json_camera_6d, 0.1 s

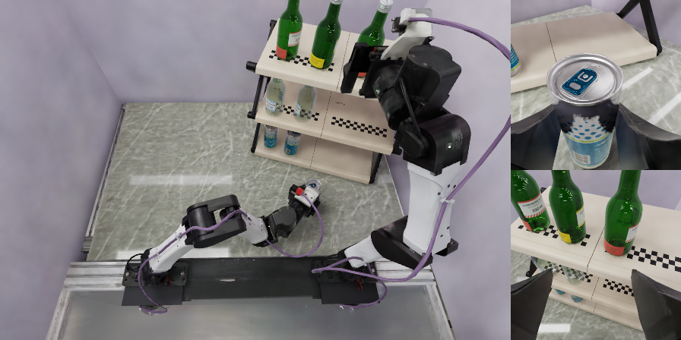R 239 -219 589, -2 -81 59, 100 -1 3, 85. L 193 72 958, 60 -70 37, 80 54 -27, 53. Camera 949, 2 -51 -86
{"right": {"position": [0.239, -0.219, 0.589], "rotation": [0.018, -0.592, -0.806, 1.000, -0.005, 0.026], "gripper": 0.085}, "left": {"position": [0.193, 0.072, 0.958], "rotation": [0.013, -0.460, -0.888, 0.796, 0.541, -0.270], "gripper": 0.053}}

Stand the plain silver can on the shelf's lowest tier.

{"right": {"position": [0.239, -0.219, 0.589], "rotation": [0.017, -0.591, -0.806, 1.000, -0.006, 0.025], "gripper": 0.085}, "left": {"position": [0.197, 0.003, 0.927], "rotation": [-0.090, -0.396, -0.914, 0.891, 0.377, -0.252], "gripper": 0.012}}
